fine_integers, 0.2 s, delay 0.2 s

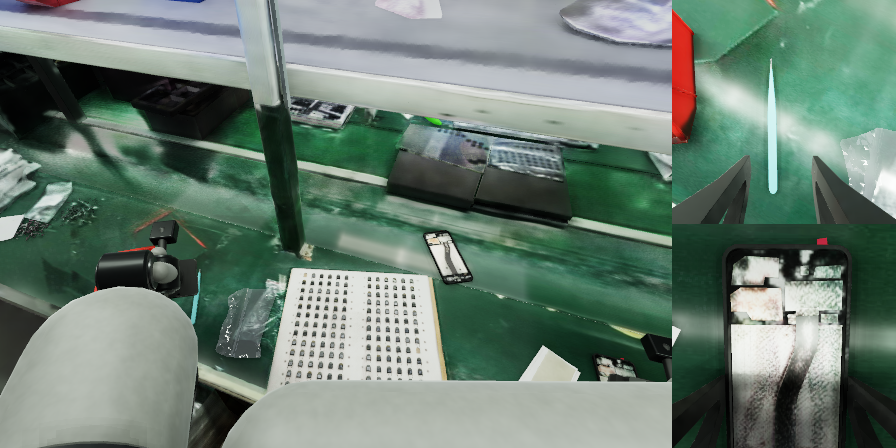R 255 -464 13, 35 -10 -93, -27 -96 0, 74. L 451 385 108, 54 9 -84, 16 -99 0, 38. Base. Camera 63 60 683, 69 2 -72, 1 -100 -1
25544,-46386,1316,30094,-4075,5677,7420,45134,38498,10782,-29598,-2351,-8761,3823,0,0,0

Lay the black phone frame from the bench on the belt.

25587,-46194,1859,30093,-4071,5574,6867,45135,38495,10782,-29614,-2346,-8769,3818,0,0,1
